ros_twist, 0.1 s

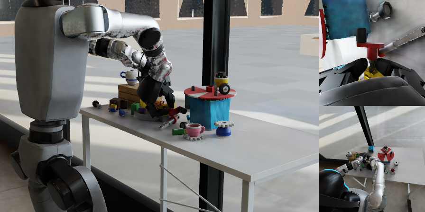R 354 -51 44, 69 -25 -68, -67 15 -73, 13, tips -24 70 123, -23 88 116, -53 38 50. L 370 25 74, -15 -37 -92, 98 -20 -7, 21, tips 21 69 121, 22 94 123, 50 39 48. Camera -589 -1060 372, 65 72 -22, 74 -67 1

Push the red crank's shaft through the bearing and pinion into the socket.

right_twist: {linear: {x: -0.029, y: 0.013, z: 0.034}, angular: {x: 0.00, y: 0.00, z: 0.00}}
right_gripper: {position: 0.019}
right_thumb: {thumb_x: 0.000, thumb_y: 0.000, thumb_z: 0.000}
right_index: {index_x: 0.000, index_y: 0.000, index_z: 0.000}
right_middle: {middle_x: 0.000, middle_y: 0.000, middle_z: 0.000}
left_twist: {linear: {x: 0.000, y: 0.000, z: 0.000}, angular: {x: 0.00, y: 0.00, z: 0.00}}
left_gripper: {position: 0.028}
left_thumb: {thumb_x: 0.000, thumb_y: 0.000, thumb_z: 0.000}
left_index: {index_x: 0.000, index_y: 0.000, index_z: 0.000}
left_middle: {middle_x: 0.000, middle_y: 0.000, middle_z: 0.000}
